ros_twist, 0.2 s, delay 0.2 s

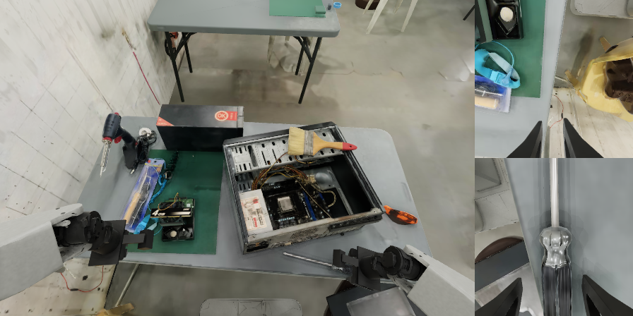R 251 -289 29, 4 20 -98, 97 -26 -1, 52. L 286 369 177, 0 1 -100, -100 -7 0, 19. Base. Head 0 58. Camera 160 59 840, 53 0 -85, 0 -100 -1

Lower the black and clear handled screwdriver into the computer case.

right_twist: {linear: {x: 0.007, y: 0.013, z: -0.020}, angular: {x: 0.03, y: -0.01, z: -0.03}}
right_gripper: {position: 0.053}
left_twist: {linear: {x: 0.000, y: 0.000, z: 0.000}, angular: {x: 0.00, y: 0.00, z: 0.00}}
left_gripper: {position: 0.020}
cmd_vel: {linear: {x: 0.000, y: 0.000}, angular: {z: 0.00}}
head: {pan: 0.00, tilt: 0.00}
